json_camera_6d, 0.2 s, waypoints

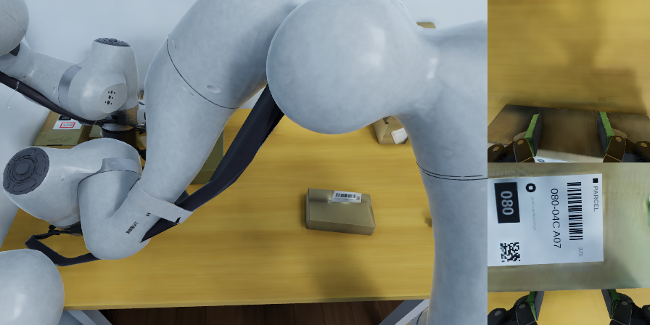R -295 154 767, -1 41 91, 100 -2 2, 73. L -300 50 854, -13 83 55, 99 7 13, 71. Camera 716, 1 -65 -76
{"right": {"position": [-0.295, 0.154, 0.767], "rotation": [-0.031, -0.910, 0.414, 0.999, -0.023, 0.025], "gripper": 0.073}, "left": {"position": [-0.300, 0.050, 0.854], "rotation": [-0.069, -0.559, 0.826, 0.989, 0.072, 0.132], "gripper": 0.071}}

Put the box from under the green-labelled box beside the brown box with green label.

{"right": {"position": [-0.293, 0.153, 0.768], "rotation": [-0.030, -0.910, 0.415, 1.000, -0.023, 0.022], "gripper": 0.072}, "left": {"position": [-0.302, 0.047, 0.855], "rotation": [-0.069, -0.556, 0.828, 0.988, 0.075, 0.133], "gripper": 0.071}}
